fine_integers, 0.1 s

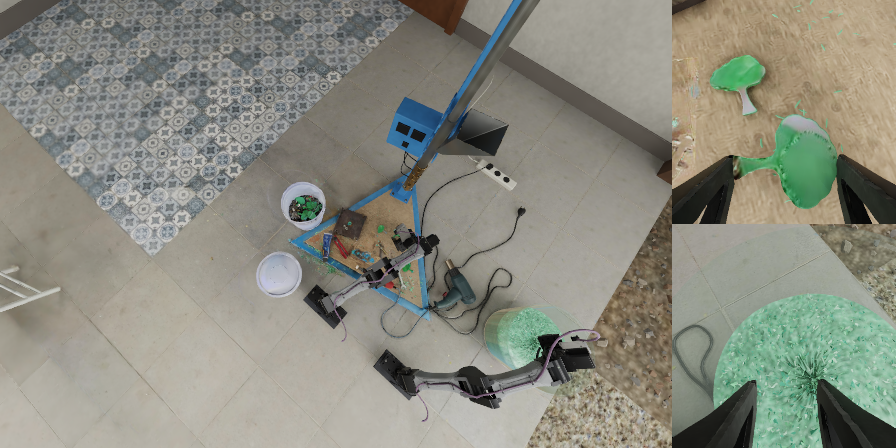R 503 -534 262, 57 -34 -74, -51 -86 0, 36. L 507 180 46, 20 63 -75, 97 -23 6, 61. Camera 79 228 1362, 19 17 -97, 66 -75 0
50289,-53353,26245,26675,-7385,10212,3567,50670,17957,4598,-20414,-16560,-8202,6086

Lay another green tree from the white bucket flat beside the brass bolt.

50289,-53352,26251,26687,-7384,10192,3610,49897,17604,2312,-20075,-16267,-7881,5686
